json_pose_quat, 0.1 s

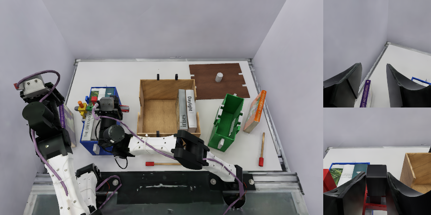R 274 205 279, 99 0 14, 0 -100 -3, 26. L 261 423 379, 91 41 7, 41 -91 0, 41. Camera -162 15 944, 51 -1 -86, -1 -100 0
{"right": {"position": [0.274, 0.205, 0.279], "rotation": [0.010, -0.656, 0.010, -0.755], "gripper": 0.026}, "left": {"position": [0.261, 0.423, 0.379], "rotation": [0.155, -0.665, -0.145, -0.716], "gripper": 0.041}}

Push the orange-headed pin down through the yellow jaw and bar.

{"right": {"position": [0.274, 0.206, 0.260], "rotation": [0.004, -0.655, -0.003, -0.755], "gripper": 0.000}}
